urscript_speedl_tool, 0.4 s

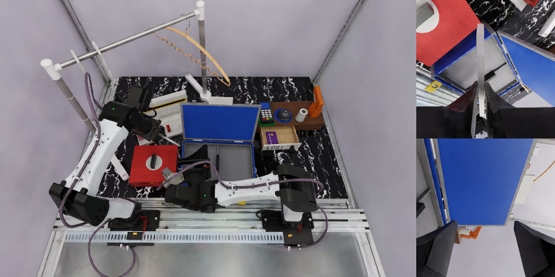R -12 740 360, -6 16 98, -11 -98 16, 76. L -171 714 426, 12 93 36, 48 -37 80, 7. Camera 947, 0 86 50, 100 0 0

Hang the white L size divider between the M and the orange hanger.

speedl(in_tool([-0.120, 0.033, 0.010, 0.19, -0.04, 0.60]), a=5) # right
rq_move(27) # right
speedl(in_tool([0.028, 0.054, -0.032, -0.33, 0.34, 0.51]), a=5) # left
rq_move(255) # left
